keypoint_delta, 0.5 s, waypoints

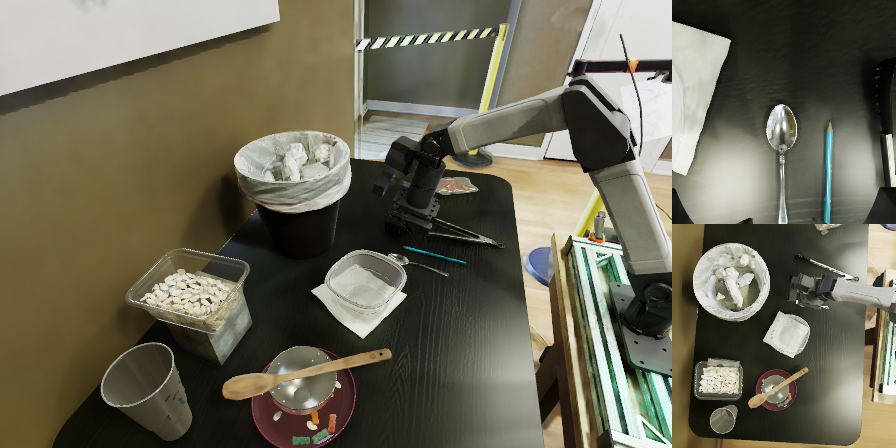R 192 532 639, -18 98 10, 43 -1 90, 44. Camera 637, -2 61 80, 100 4 0

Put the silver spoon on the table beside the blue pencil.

R499502500500501494504501502
